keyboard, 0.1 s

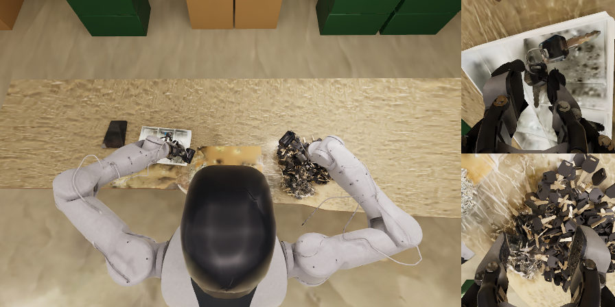R 281 1007 341, -26 93 26, 66 -3 75, 68. L -274 1113 402, 23 92 31, -38 37 -85, 23. Camera 1160, -1 94 33, 100 1 0

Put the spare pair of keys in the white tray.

R> x1 L> z15
